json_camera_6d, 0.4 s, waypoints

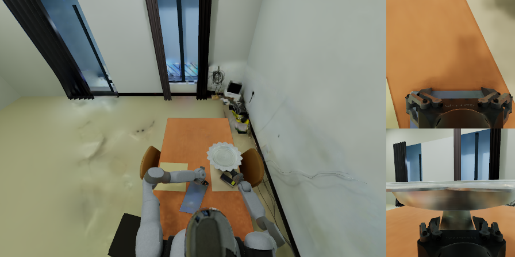R 279 289 1346, -43 -62 66, 90 -31 29, 67. L 70 502 1324, 10 53 84, 93 25 -26, 102. Camera 1300, -1 -70 -72
{"right": {"position": [0.279, 0.289, 1.346], "rotation": [-0.027, -0.721, -0.692, 0.903, -0.315, 0.293], "gripper": 0.067}, "left": {"position": [0.070, 0.502, 1.324], "rotation": [0.350, -0.810, 0.470, 0.932, 0.249, -0.265], "gripper": 0.102}}

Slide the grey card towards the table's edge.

{"right": {"position": [0.280, 0.289, 1.346], "rotation": [-0.027, -0.721, -0.693, 0.902, -0.316, 0.293], "gripper": 0.026}, "left": {"position": [0.066, 0.521, 1.306], "rotation": [0.402, -0.787, 0.468, 0.911, 0.290, -0.295], "gripper": 0.102}}
